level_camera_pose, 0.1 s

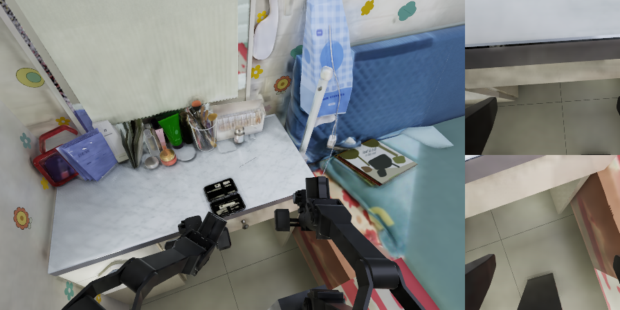R 218 730 308, 1 93 36, 100 0 -1, 85. L -105 787 268, -13 86 49, 96 0 26, 86. Camera 747, 0 79 62, 100 0 0
R555683327501593536600500499085 L474697317487586549596500526086

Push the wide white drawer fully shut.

done
